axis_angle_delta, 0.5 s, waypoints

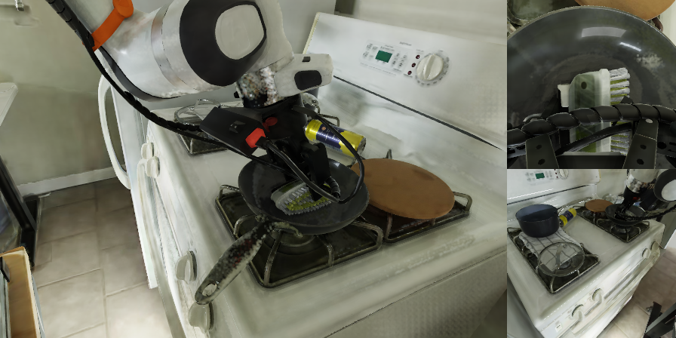R 554 -86 66, 32 -24 -92, -13 -97 21, 66. Camera 234 -362 354, 51 68 -53, 81 -58 4

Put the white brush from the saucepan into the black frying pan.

position: 0.4 -0.1 0.3; rotation: -0.81 -0.56 0.17 0.3; gripper: 2.5
